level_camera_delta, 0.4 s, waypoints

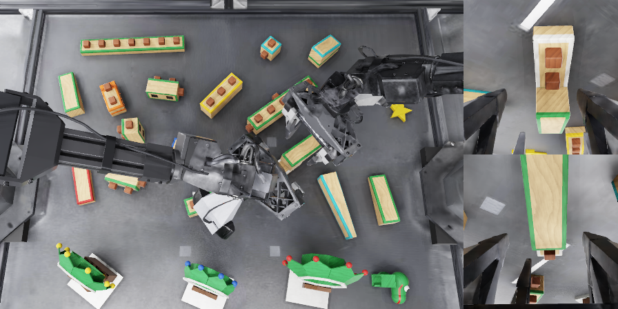R 134 743 238, -28 94 -20, 59 0 -81, 57. L 87 755 187, 35 90 26, -59 0 81, 57. Camera 806, 0 96 29, 100 0 0

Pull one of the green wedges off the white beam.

R494520494500498499500 L499527510501498502500
